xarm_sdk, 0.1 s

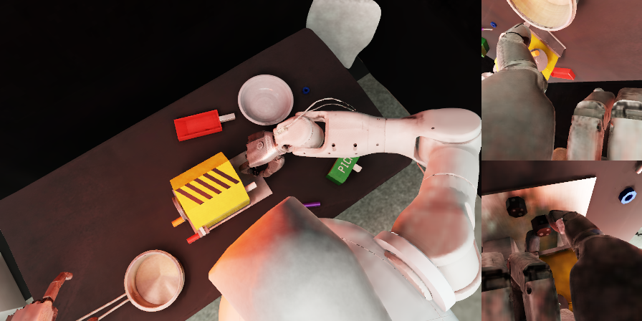R 351 -141 47, -13 16 -98, -82 -57 1, 19, tips -49 -79 195, -48 -107 196, -28 -77 96, -8 -81 89, 10 -88 81. L 331 396 222, 0 -34 -94, 100 1 0, 98, tips -67 38 195, -71 155 195, -29 79 95, -10 81 92, 9 87 81. Camera 188 45 1038, 22 -17 -96, -61 -79 0
right.set_servo_cartesian([351.2, -140.9, 47.4, 179.1, 12.1, -55.2])
right.set_gripper_position(173)
right.move_thumb(-49.3, -79.5, 194.6)
right.move_index(-48.1, -107.4, 196.2)
right.move_middle(-28.1, -76.6, 96.2)
right.move_ring(-7.9, -81.0, 89.3)
right.move_little(9.6, -88.3, 80.6)
left.set_servo_cartesian([330.9, 395.7, 221.8, -179.9, 20.0, 90.7])
left.set_gripper_position(850)
left.move_thumb(-67.0, 38.1, 194.6)
left.move_index(-70.5, 154.7, 195.4)
left.move_middle(-28.7, 78.6, 95.1)
left.move_ring(-9.7, 80.8, 91.5)
left.move_little(8.7, 87.4, 81.4)

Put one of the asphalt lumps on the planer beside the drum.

right.set_servo_cartesian([391.3, -146.0, 122.9, 179.9, 15.1, -55.0])
right.set_gripper_position(127)
right.move_thumb(-49.7, -78.9, 194.9)
right.move_index(-48.1, -107.5, 196.2)
left.set_servo_cartesian([330.9, 395.6, 221.8, -180.0, 20.0, 90.7])
left.move_index(-70.6, 154.8, 195.4)
